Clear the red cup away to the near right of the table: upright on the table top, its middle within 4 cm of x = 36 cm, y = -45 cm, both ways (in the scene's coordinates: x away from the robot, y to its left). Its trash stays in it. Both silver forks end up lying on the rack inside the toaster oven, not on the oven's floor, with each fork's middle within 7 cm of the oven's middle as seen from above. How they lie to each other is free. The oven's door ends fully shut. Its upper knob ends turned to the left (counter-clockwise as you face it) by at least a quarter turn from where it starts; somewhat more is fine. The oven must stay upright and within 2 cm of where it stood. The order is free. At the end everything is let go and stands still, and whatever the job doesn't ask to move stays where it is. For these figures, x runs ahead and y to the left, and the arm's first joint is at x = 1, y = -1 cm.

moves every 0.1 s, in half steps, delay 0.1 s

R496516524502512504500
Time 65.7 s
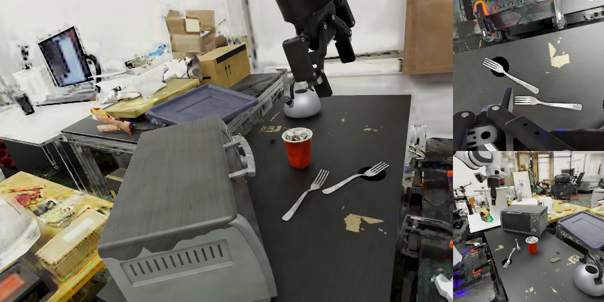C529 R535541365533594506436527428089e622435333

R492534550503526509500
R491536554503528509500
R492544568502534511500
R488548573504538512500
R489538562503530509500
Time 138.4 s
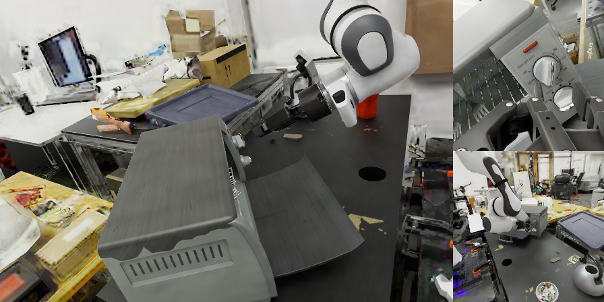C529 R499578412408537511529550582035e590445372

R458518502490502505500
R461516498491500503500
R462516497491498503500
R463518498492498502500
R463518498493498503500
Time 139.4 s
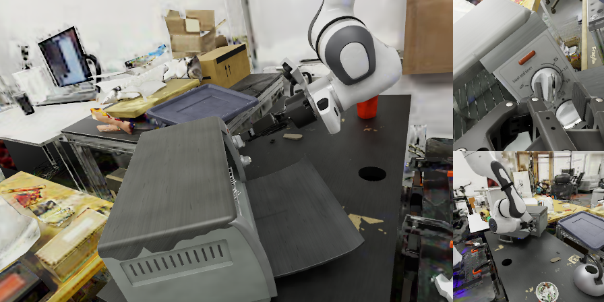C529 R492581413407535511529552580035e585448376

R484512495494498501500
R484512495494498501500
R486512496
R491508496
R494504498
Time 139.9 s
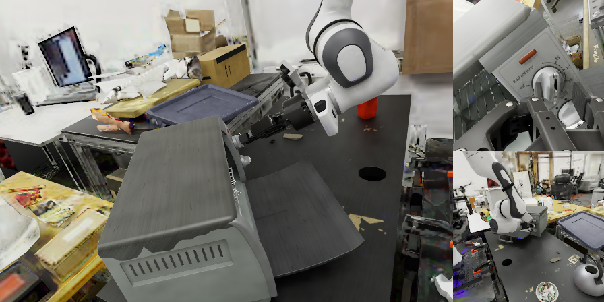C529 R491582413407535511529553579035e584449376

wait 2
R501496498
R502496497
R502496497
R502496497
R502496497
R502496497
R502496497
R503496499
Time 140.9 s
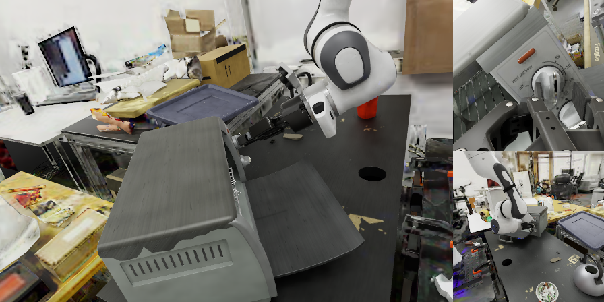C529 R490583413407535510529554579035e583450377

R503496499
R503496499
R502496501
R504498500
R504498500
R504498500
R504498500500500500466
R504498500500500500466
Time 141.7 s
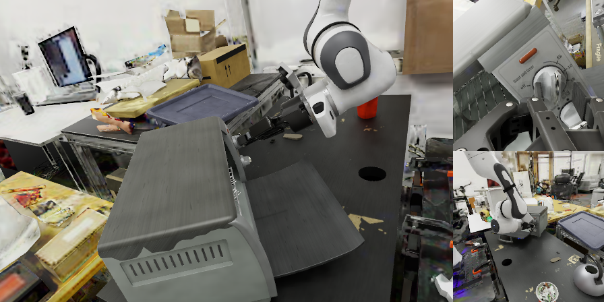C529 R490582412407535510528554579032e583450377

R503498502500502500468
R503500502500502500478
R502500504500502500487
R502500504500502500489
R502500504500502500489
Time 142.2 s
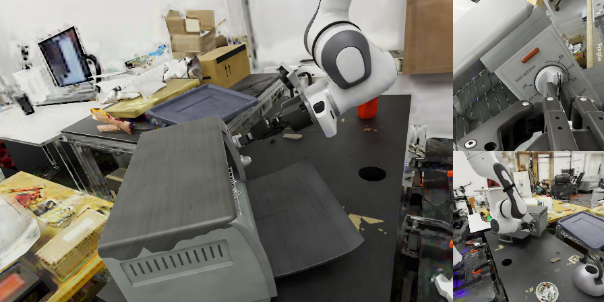C529 R490582412407535509528554579012e583450377

R502500504500502500489
R502500504
R502500504
R502500504
R502500504
R502500504544486495490
R502500504587470490490
R502500504623456486490
R501500503638450484490
R501500503646448484490
R499500502648446484490
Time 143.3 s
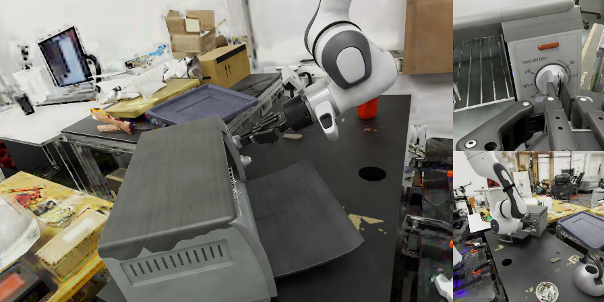C529 R491582413407535509506491599012e583450375

R498500499651446483490
R498500499651444483490
R497502498648446484490
R498502496610460488490
R496502495610460488490
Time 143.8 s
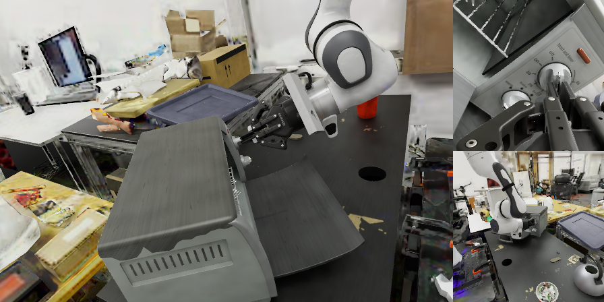C529 R491582413407534510476419553011e581449373

R497504493578470490490
R497504493552480493490
R497506493527490496490
R497506493517494496490
R497506493512496496490
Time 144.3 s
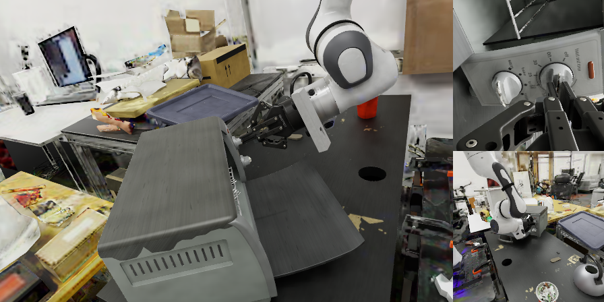C529 R491581413406534510469408523011e580449372

R497506493509496497490
R497506493507498497490
R497506493
R497506493
R497506493
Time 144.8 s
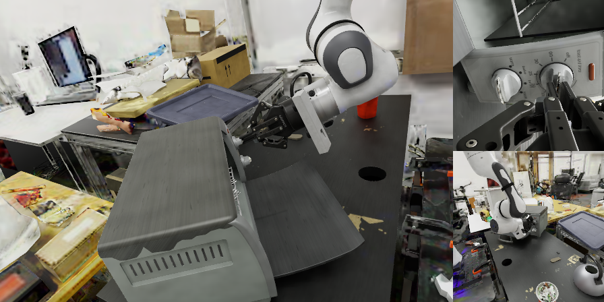C529 R491581413407534511468407519011e580449372

R497506493
R497506493
R497506493498498499514
R497506493498498499511
R497506493498498499511
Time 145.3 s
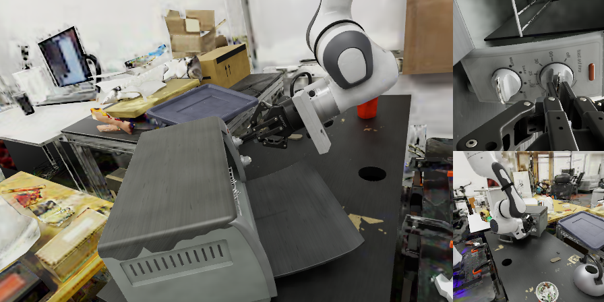C529 R491582413407534510468407519019e580449372

R498504499
R497502508
R500500512
R498500511
R498500511
R498500511
R499500509
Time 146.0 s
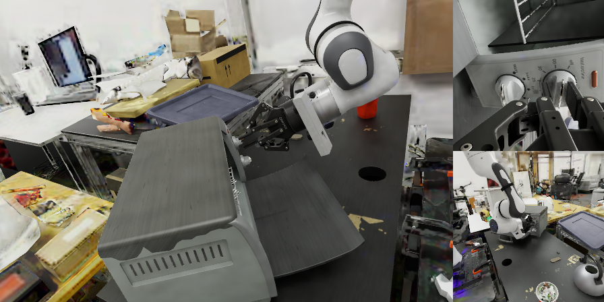C529 R491582412407535510467407519022e580449372

R498502506
R525492497
R554482490497500498500
R571474486
R588472471483502494500
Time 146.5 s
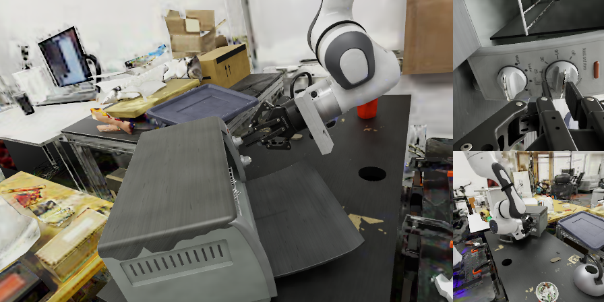C529 R494583413407536510466408519022e582448372

R597474456469506489500
R593478444458508487500
R588480438452508486500
R582482439450508485500
R581486440450510485500
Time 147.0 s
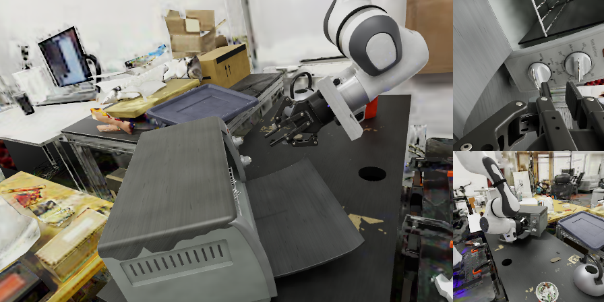C529 R509584407412547505459419542022e590443368

R580488442450510485500
R580490442449510484500
R580492442448510485500
R578492441448512485500
R578494438449512484500
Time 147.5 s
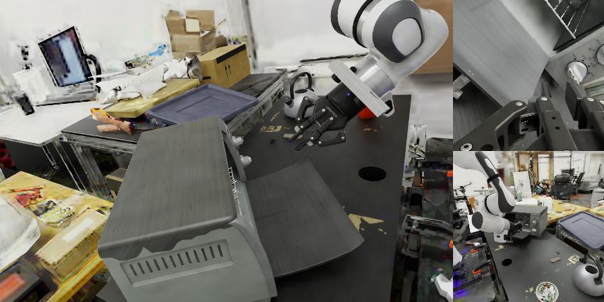C529 R522585399418558493454443568022e597440364

R577498436449512484500
R569504430449510484500
R565512425449512484500
R556524420448512485500
R551532414446512484500
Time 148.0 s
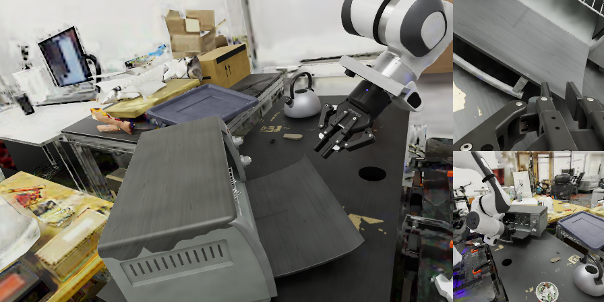C529 R534589390425564480454473585022e600439364

R546538411445510486500
R541544407443510485500
R540548409442510486500
R537550410442510486500
R507544419450508489500
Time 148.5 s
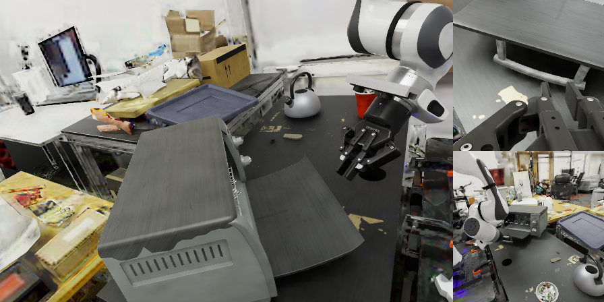C529 R542598376432564465459506591022e594442368

R474540429456508491500
R438528448470504495500
R412520460479502499500
R401516469487502501500
R402516470492502502500
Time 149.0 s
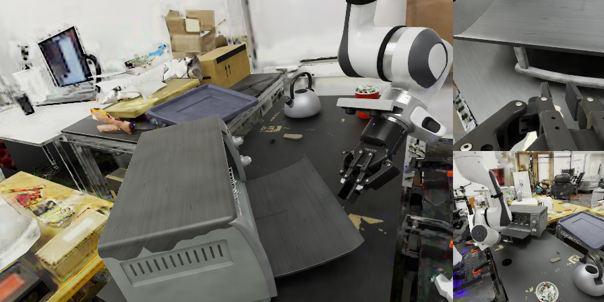C529 R534604369433561457463522590022e585447373

R431490477495502485500
R457466482499502468500
R471440486501502458500
R469412485503500454500
R458394485505500456500
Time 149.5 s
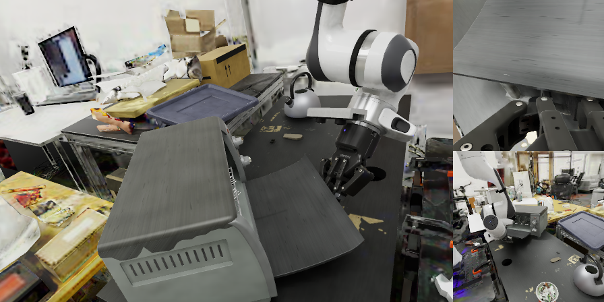C529 R528604368449574457469531590022e584445366

R446384484505502458500
R430382483506502461500
R419384481505502463500
R408392481506504461500
R400402481508504458500
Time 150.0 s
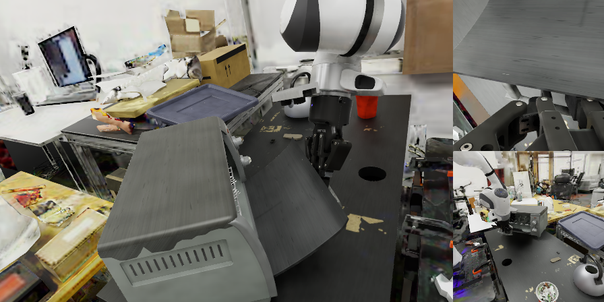C529 R522588367475589461479534592022e595438354

R396416481508504458500
R401432479509504456500
R409448479510502459500
R419462479509502463500
R442480479504500472500
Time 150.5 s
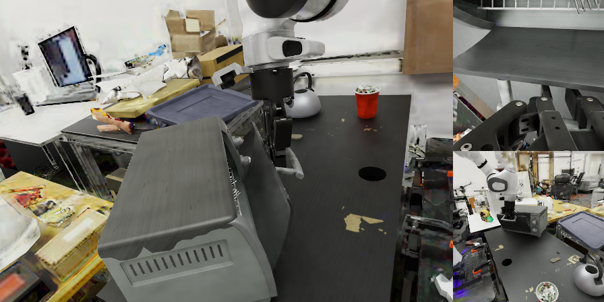C529 R503573366495596472489528595022e595438352

R451490480502500478500
R459496483501498479500
R466496483503498481500
R476498482501498484500
R480498483500498486500
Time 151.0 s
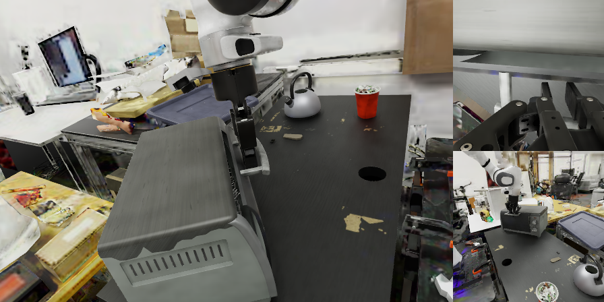C529 R493571365501597476492524597022e588441353

R488500482500496486500
R494500484500496486500
R496500483500496486500
R497502482499496487500
R495502482499498487500
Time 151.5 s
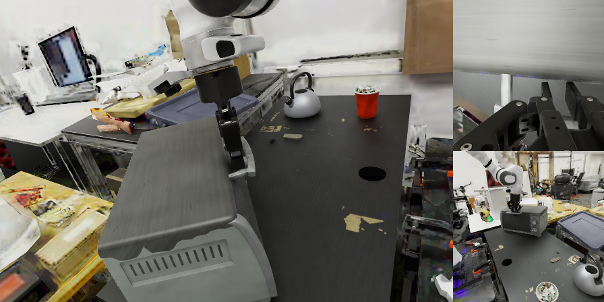C529 R489570365504597477493523597022e584442354

R488500482499498490500
R488500482498496492500
R489502484500496493500
R489502484499496494500
R489502484
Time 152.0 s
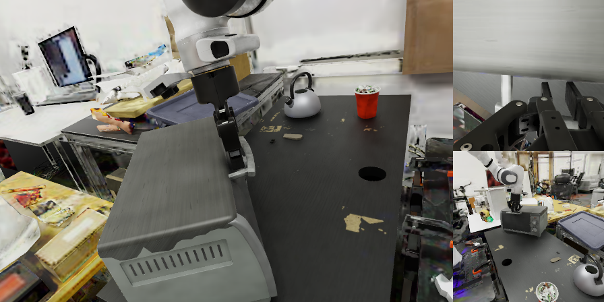C529 R489570365507597477494523597022e583443355

R489502484
R489502484
R489502484
R489502484
R489502484
R495474482498498496524
R499446483498498496524
R505414484498498496521
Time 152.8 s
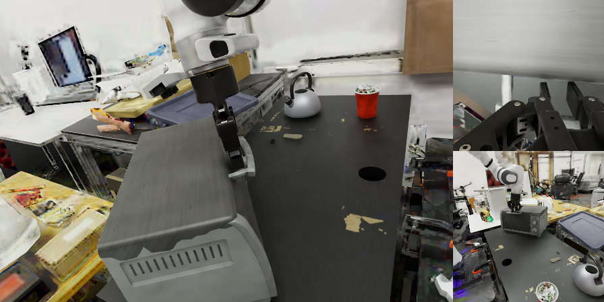C529 R488568365507597477494523597033e584442354

R514390485498498496512
R530374483499496494500
R541366484498496492500
R543404485498498492500
R541444488498498492500
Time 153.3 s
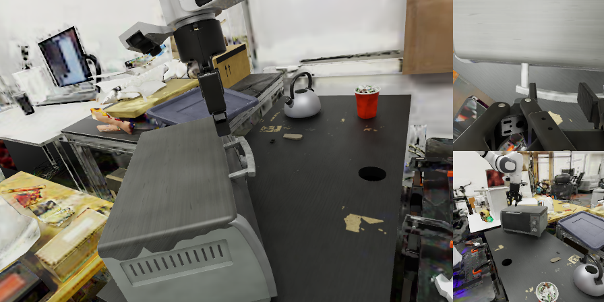C529 R486547365505597478493523597046e590439352

R539482492498498489500
R537502491498498489500
R536506492498498489500
R534506491498498489500
R528504494498498492500
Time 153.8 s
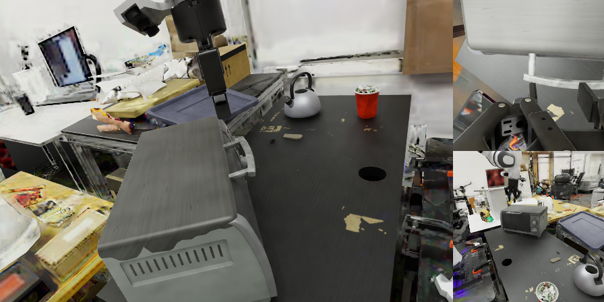C529 R489545364507597477493523597046e594438350

R519502496499498494500
R511500498
R507498497
R502498497
R501496498
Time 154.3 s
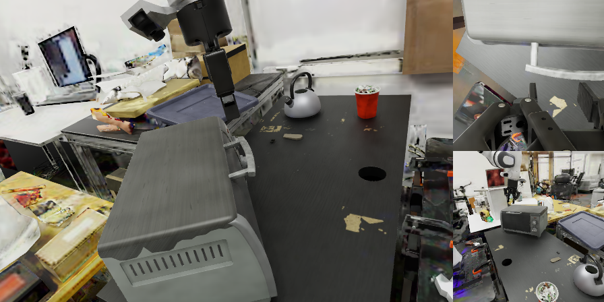C529 R491545364510597476493524597046e594438351

R501496498
hold
hold
hold
hold
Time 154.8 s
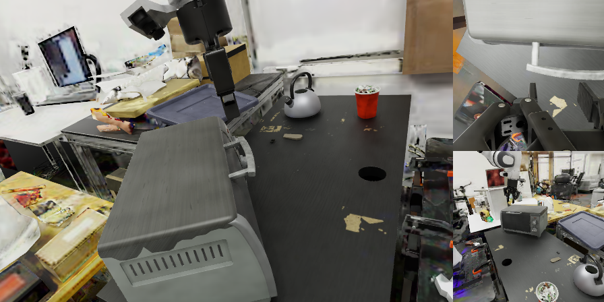C529 R491545363509597477493524597046e594438350

hold
hold
hold
hold
hold
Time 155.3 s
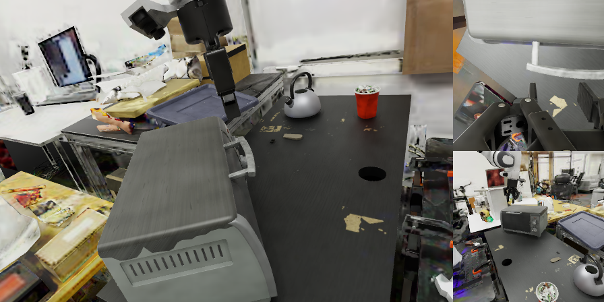C529 R492545363509597477493524597046e594438350

hold
hold
hold
hold
hold
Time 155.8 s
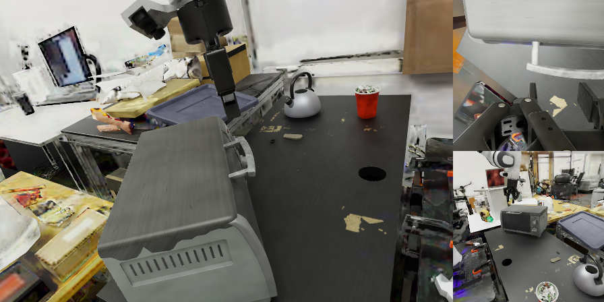C529 R492545363509597477493524597046e594438350

hold
hold
hold
hold
hold
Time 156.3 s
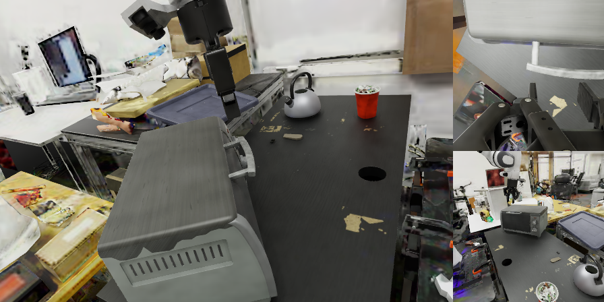C529 R492545363509597477493524597046e594438350

done
